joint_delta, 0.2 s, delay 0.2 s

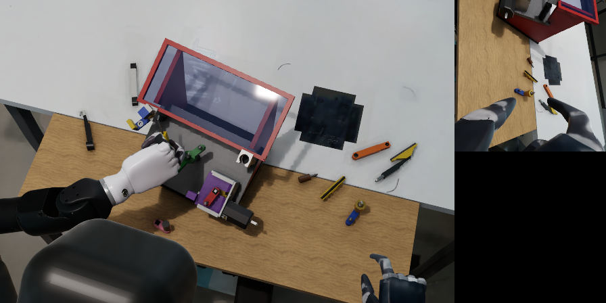R joints 16 -49 -16 -47 -18 18 12, 322 -296 219, 63 49 -60, 71 -4 71, 35, tips 2 88 169, 1 142 182, -12 97 120, -32 101 120, -51 103 119. L joints -39 47 -46 -36 98 -6 -32, 453 132 187, 88 22 -43, 33 -92 22, 11, tips -13 113 154, -13 152 160, 5 116 106, 20 117 104, 41 119 105. Camera -16 -147 1315, 39 13 -91, 31 -95 0

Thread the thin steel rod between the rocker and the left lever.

R500500500500500500500505t500500500i500499500 L514430505465522561324489t500500500i500500500m500500500
